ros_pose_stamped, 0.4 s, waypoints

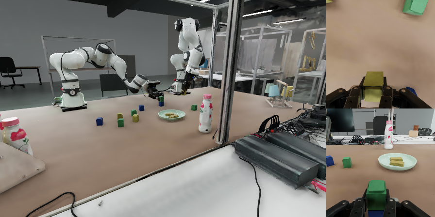R 296 83 56, 96 1 -29, 1 -100 0, 32. L 374 253 105, -22 -17 -96, 47 -88 5, 32. Camera 1441 -610 386, -81 51 -29, 53 85 0
right_pose: {position: {x: 0.2963, y: 0.0829, z: 0.0562}, orientation: {x: -0.803, y: -0.005, z: -0.595, w: 0.001}}
right_gripper: {position: 0.0320}
left_pose: {position: {x: 0.3743, y: 0.2532, z: 0.1053}, orientation: {x: 0.962, y: 0.235, z: -0.128, w: 0.058}}
left_gripper: {position: 0.0319}

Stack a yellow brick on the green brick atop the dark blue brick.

right_pose: {position: {x: 0.2959, y: 0.0838, z: 0.0523}, orientation: {x: -0.805, y: -0.005, z: -0.594, w: 0.001}}
right_gripper: {position: 0.0000}
left_pose: {position: {x: 0.3153, y: 0.1122, z: 0.1328}, orientation: {x: 0.987, y: 0.041, z: -0.150, w: 0.050}}
left_gripper: {position: 0.0004}
